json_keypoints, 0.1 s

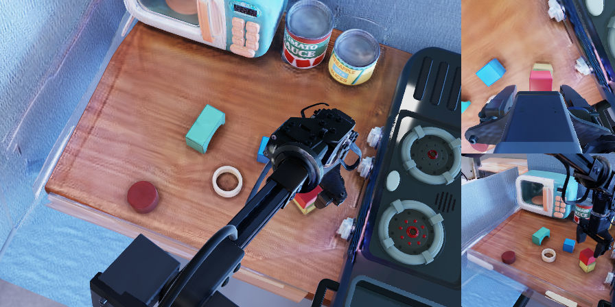R 336 -82 83, 0 0 -100, -49 -87 0, 55. Camera 87 -78 781, 33 13 -94, 38 -92 0
{"arm": {"points": [336.5, -82.1, 202.9, 354.4, -49.2, 83.0, 317.7, -114.3, 82.9]}}

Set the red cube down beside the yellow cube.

{"arm": {"points": [336.8, -84.1, 196.9, 354.4, -50.7, 76.9, 316.5, -116.4, 77.0]}}
